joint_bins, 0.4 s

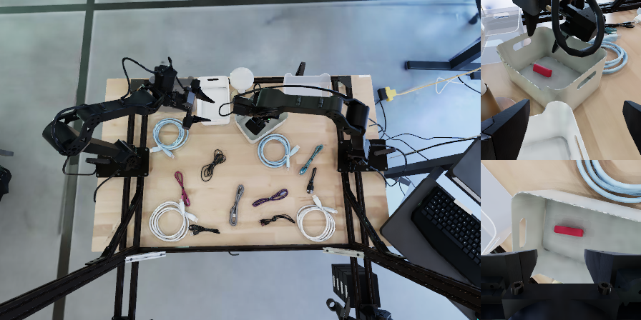R joints -15 120 100 -72 21 29, 171 -102 95, 33 -15 -93, -65 68 -34, 58. L joints 48 84 39 9 51 35, 166 120 153, -16 -91 -39, -98 20 -8, 68. Camera -164 16 924, 18 -1 -98, -2 -100 0

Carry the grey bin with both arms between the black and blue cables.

119 96 91 155 118 127 163 115 140 156 83 115 160 197
